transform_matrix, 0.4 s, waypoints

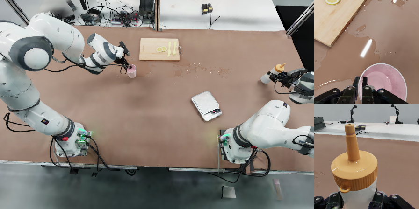R 465 -831 119, 84 31 -44, 34 -94 0, 43. L 482 195 102, 17 -45 -88, -87 -49 8, 7. Camera -231 -16 1026, 41 0 -91, 3 -100 2
right matrix: 0.415 0.343 0.843 0.465 0.151 -0.939 0.308 -0.831 0.897 0.000 -0.442 0.119; gripper: 0.043
left matrix: 0.463 -0.869 0.174 0.482 -0.750 -0.488 -0.446 0.195 0.473 0.076 -0.878 0.102; gripper: 0.007

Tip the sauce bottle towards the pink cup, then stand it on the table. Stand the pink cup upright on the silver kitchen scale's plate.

right matrix: 0.438 0.355 0.826 0.452 0.165 -0.935 0.314 -0.827 0.884 -0.001 -0.468 0.139; gripper: 0.003
left matrix: 0.477 -0.865 0.156 0.467 -0.748 -0.493 -0.444 0.202 0.461 0.095 -0.882 0.132; gripper: 0.000
